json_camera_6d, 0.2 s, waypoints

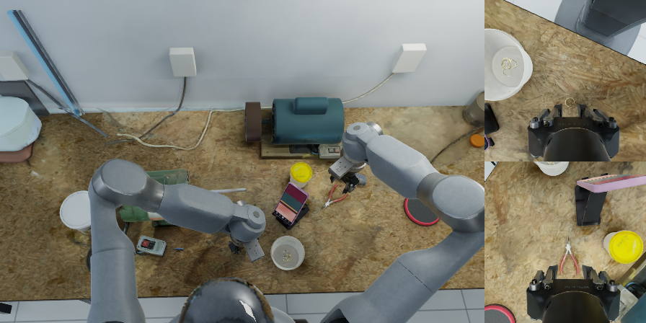R 316 85 1308, 0 45 89, -64 -68 35, 47. L 5 294 1311, 0 45 89, -90 38 -19, 29. Camera 1327, 0 -45 -89
{"right": {"position": [0.316, 0.085, 1.308], "rotation": [-0.766, 0.573, -0.292, -0.643, -0.682, 0.348], "gripper": 0.047}, "left": {"position": [0.005, 0.294, 1.311], "rotation": [0.431, 0.808, -0.403, -0.903, 0.384, -0.194], "gripper": 0.029}}

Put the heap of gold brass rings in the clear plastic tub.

{"right": {"position": [0.316, 0.085, 1.308], "rotation": [-0.766, 0.573, -0.292, -0.643, -0.682, 0.348], "gripper": 0.048}, "left": {"position": [0.004, 0.297, 1.313], "rotation": [0.430, 0.808, -0.403, -0.903, 0.383, -0.195], "gripper": 0.029}}
